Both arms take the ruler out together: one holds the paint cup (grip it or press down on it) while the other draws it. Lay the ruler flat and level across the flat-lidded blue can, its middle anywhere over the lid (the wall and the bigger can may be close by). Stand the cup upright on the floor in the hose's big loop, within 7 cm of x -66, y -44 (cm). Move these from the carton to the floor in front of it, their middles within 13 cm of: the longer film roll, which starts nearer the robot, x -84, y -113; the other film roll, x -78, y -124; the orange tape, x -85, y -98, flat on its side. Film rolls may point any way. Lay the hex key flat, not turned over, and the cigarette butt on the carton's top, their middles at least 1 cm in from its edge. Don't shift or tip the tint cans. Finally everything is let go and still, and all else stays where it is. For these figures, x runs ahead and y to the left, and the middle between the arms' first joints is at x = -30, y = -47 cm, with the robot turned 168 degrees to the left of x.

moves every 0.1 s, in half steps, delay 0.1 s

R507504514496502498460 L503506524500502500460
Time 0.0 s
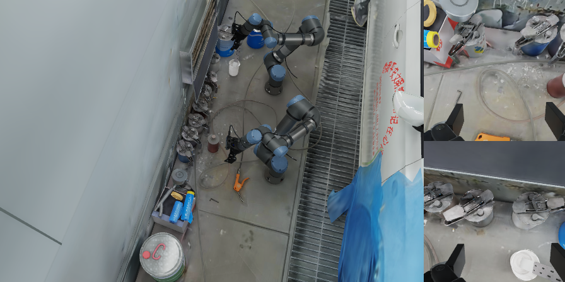C564 R544999705452588502507502600087 L530999483451587502506501600088

R514506525492502494460 L507510548500504502460
R523510543487504491460 L516520595500508502460
R525510549485504491462 L521526623502510504465
R530510558483506489478 L525532649502512504479
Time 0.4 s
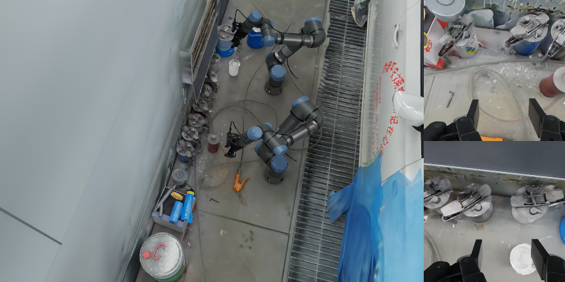C564 R547999710455589498509507599050 L532999493450587504509500600052

R532512562481506489485 L525534653502512504490
R532512566479506487500 L525534657500512504500
R534514568479506487500 L527534657502514504500
R534512568479506487500 L525536655502514504500
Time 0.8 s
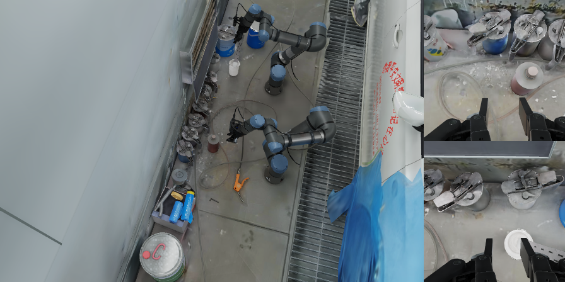C564 R553999721462592488513518598031 L536999521448585509516500599036

R534514566481506487500 L525536655502514504500
R534512566481506487500 L525536657502512504500
R532512566481506487500 L525536657502512504500
R534512568479506487500 L525536655502512504500
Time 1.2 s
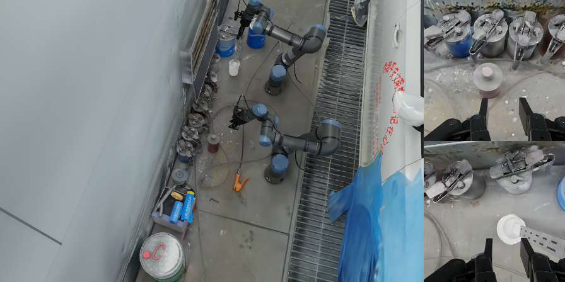C564 R559999733469593478519528594031 L541999549447584514524499597036

R532512568479506487500 L523538655500512504500
R534512568479506487500 L525536655500512504500
R532512566481506487500 L523536657502512504500
R532516562481504489500 L525536657502514504500
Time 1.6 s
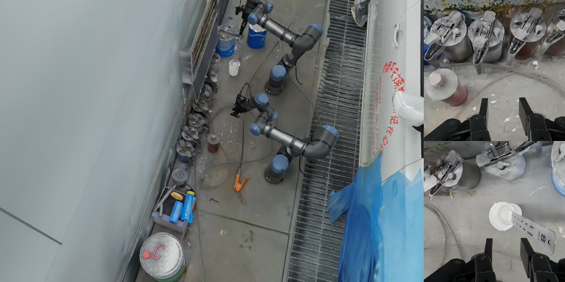C564 R565999745476591467525538589031 L545999577446582519532499595036

R530518558483504489500 L523538657502514504500
R525522549485504491500 L523536655502514504500
R518522539487504491500 L523536655502512504500
R509524519492504494500 L523538655502512504500
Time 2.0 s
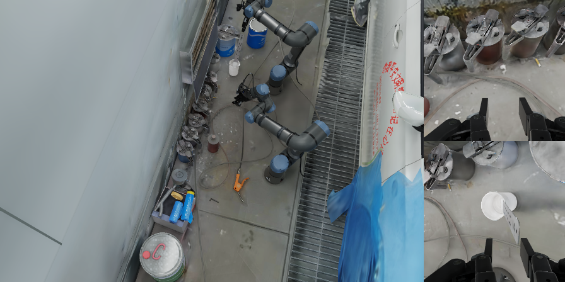C564 R570999754481589458531545584031 L549999605446581525540498592036

R502524508494502496500 L523538657500512504500
R500516500 L521540655502512504500
R500508500 L521540657502512504500
L521542655502512504500
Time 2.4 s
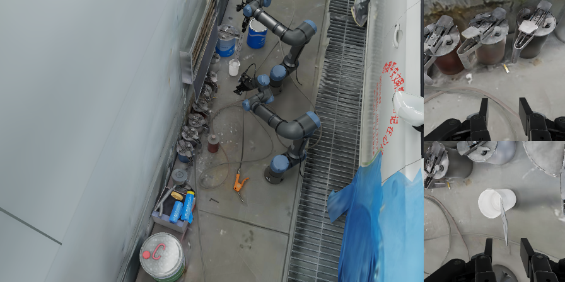C564 R571999756483588456533548582031 L554999633446579530547498588036

L523540655500514504500
L523540655500514506500
L523542655502514506500
L521544655502512504500
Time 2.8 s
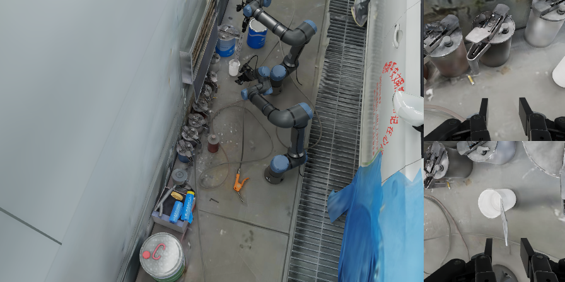C564 R571999756483588456533548582031 L558999661447577535554499584036

L521544655502512504500
L515548653500512504500
L513554651500512504500
L496562630500510502500
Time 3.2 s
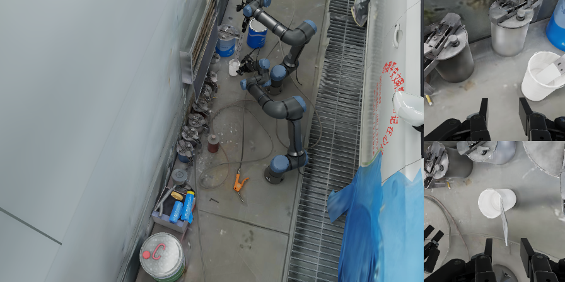C564 R571999756483588455533548582031 L561999689448575540560499580036

L487568611500508502500
L476560570
L477546543
L487524515
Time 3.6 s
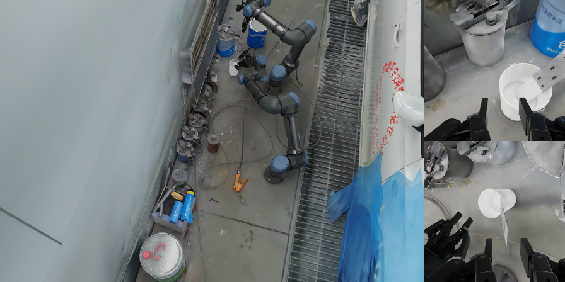C564 R571999756483588455533548582031 L558999707448574542564500577036

L492512506
hold
hold
R496518492500496502500 L489518511
R489538487500492502500 L477536519
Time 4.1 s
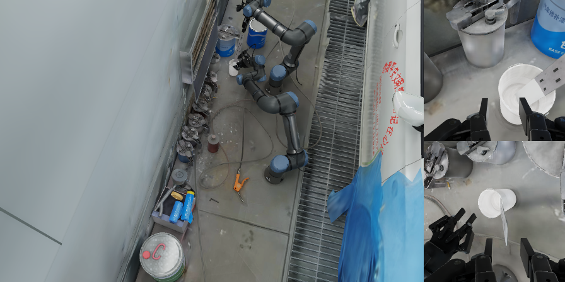C564 R571999756483588455532548582031 L557999708448574542564500577036

R484560473500492502500 L462556530
R484568465 L458564535
R488560467 L462556530
R490546475 L469544524
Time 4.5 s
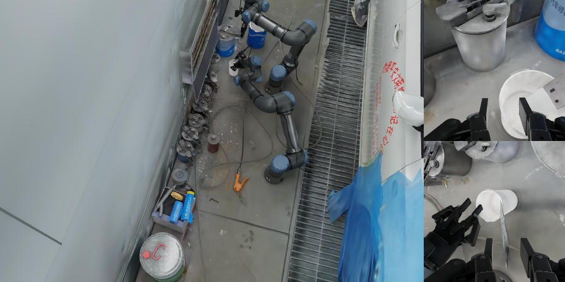C564 R569999751484588455529548583031 L551999714448574542564500577036

R495520488 L485522511
R498508492 L492510506
hold
hold
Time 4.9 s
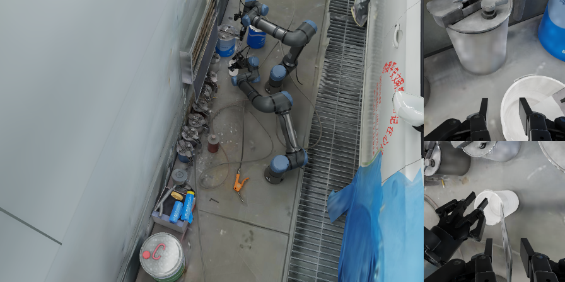C564 R568999749484588455529548583031 L548999716448574542564500577036

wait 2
R500498500500500500468 L500502500500500500464
R500500500500500500468 L500502500500500500464
R500500500500500500469 L500500500500500500465
R498500500500500500486 L500500500500500500480
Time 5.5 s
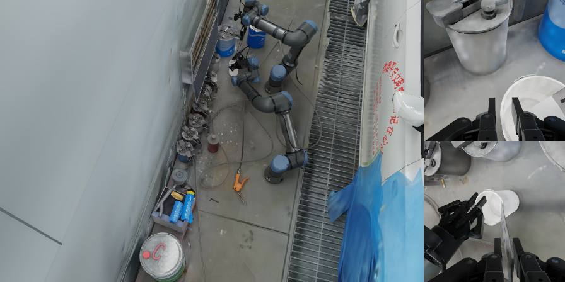C564 R568999749484588455529548583008 L548999716448574542564500577015

L500500500500500500492
L500500500500500500492
L500500500500500500492
hold
R503478510
R507454520
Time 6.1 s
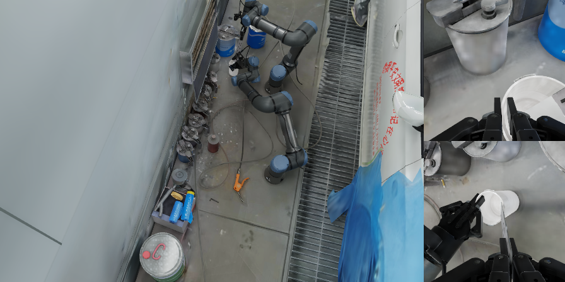C564 R568999749484588455529548583003 L548999716448574542564500577009

R515410543
R519386557
R524362571
R524360573
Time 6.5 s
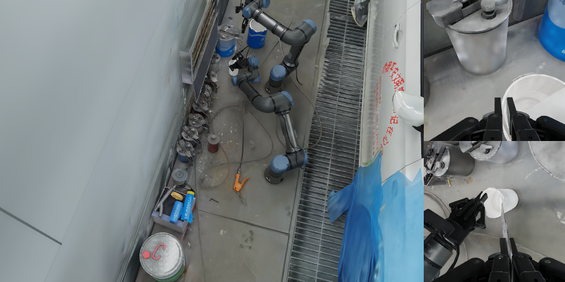C564 R570999756484588455529548583003 L548999716449574542564500577008

R524370569
R522384563
R517416545
R512438535
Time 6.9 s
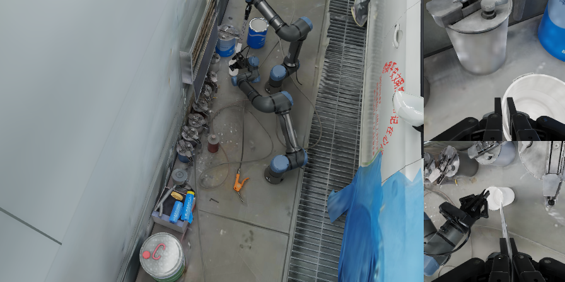C564 R574999767484588455529548583003 L548999716449574542564500577008

R505472516
R503488510
hold
hold
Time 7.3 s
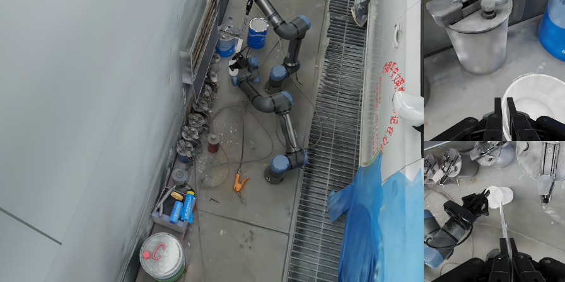C564 R575999770484588455529548583003 L548999716448574542564500577008

R517502509496506506497 L504482492
R535504518493512510497 L507464484
R570510532483524521497 L505454444500498500493
R591512541478532527497 L497452412502496500493
R611518549470538534497 L488458372502494500493
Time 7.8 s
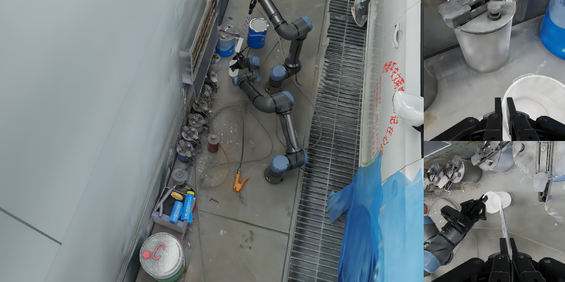C564 R583999774472583451532556577003 L549999710448575541563501578008

R613518551470540536497 L486458361502492500493
R614524557468540536497 L487466349502492502493
R614526557468540536497 L487468349502492502493
R612532561468538536497 L485474349502494502493
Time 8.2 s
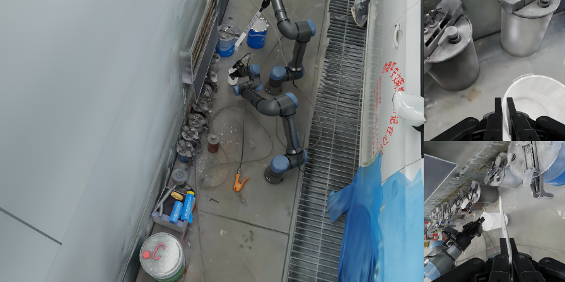C564 R603999784443564448534576556003 L546999684446575539559501580008

R612534561468538538497 L485476349502494500493
R610542568468538538497 L485482349502494500493
R608548572468538538497 L487484349502492500493
R601568578468534536497 L485486349502492500493
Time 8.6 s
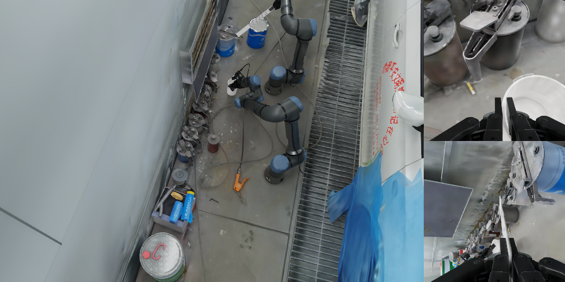C564 R623999795419537454524592531003 L544999657445575537556500583007

R593582583468532534497 L485488349502492500493
R577602584468526532497 L485490349502494502493
R567608582472522530497 L487492349502494502493
R546614563479514523497 L487492349502494502493
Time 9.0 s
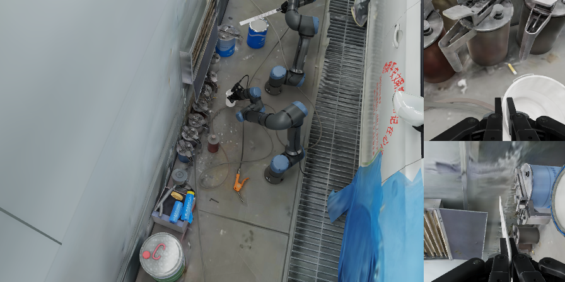C564 R639999809407510466508599508003 L541999629443575534552500585007

R535614548485510517497 L485492351502492500493
R517612523492506508497 L485494355502494500493
R509612512494504504497 L487498356502494500493
R502596500 L488502362500494502493
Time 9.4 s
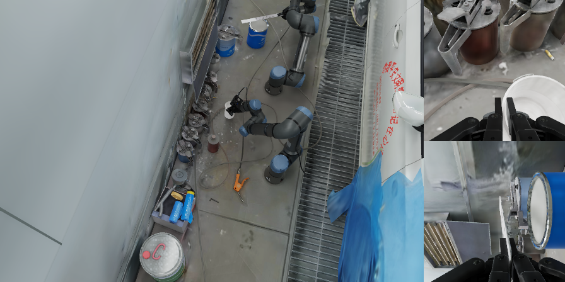C564 R645999817404498471498600500003 L539999602442575532548500588007

R500584500 L488506368500494502493
R500556498 L490516392500494502493
R500540500 L491524414
R500518500 L495538456
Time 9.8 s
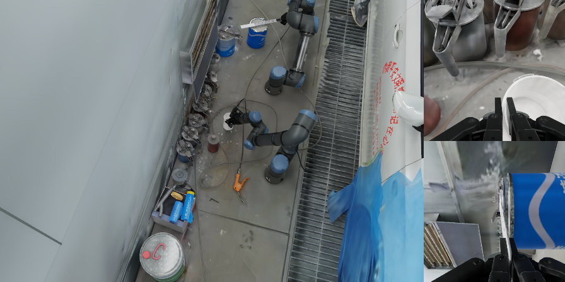C564 R645999817404498472498600499003 L537999580441575530545500589007

R500510500 L497546480
L500542502
L500532502
L500514502
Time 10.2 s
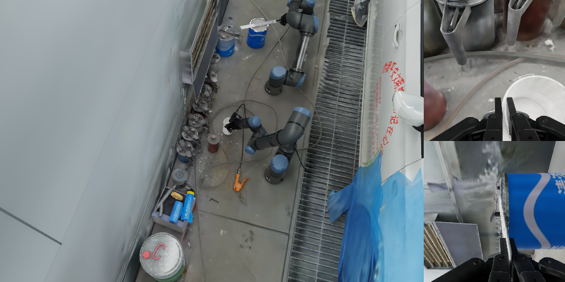C564 R645999817404498472498600499003 L536999576440575529545500590007

L502506500
L504504500
L504504502
L504504502
L504504502
L504504502
L504504502
L504504502
L504504502
L504504502
L504504502
L504504502
R500500500500500500525 L504504502500500498523
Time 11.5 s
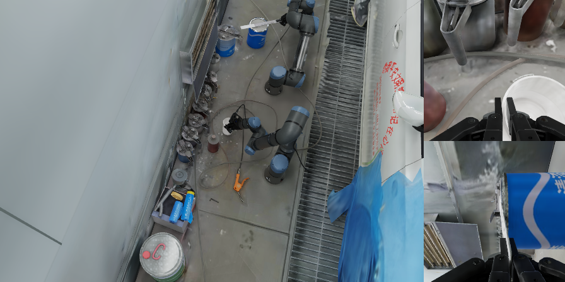C564 R645999817404498472498600499003 L536999575440574530544500590008

R500500500500500500525 L504504502500500498523
R500500500500500500525 L504504502500500498523
R500500500500500500512 L500498502502500500512
R521500489 L514482495
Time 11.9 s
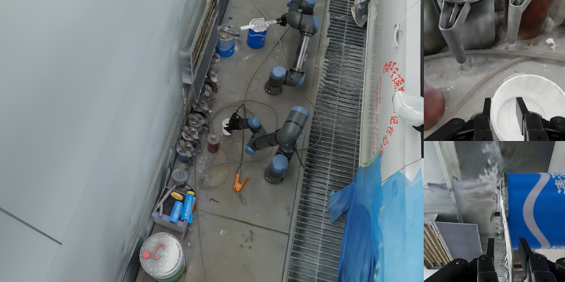C564 R645999817404498472498600499027 L536999576440575529544500590030

R541500478 L529466486
R570498462 L547434477
R580496457 L555416477500498502500
R574472460 L544414491500496504500
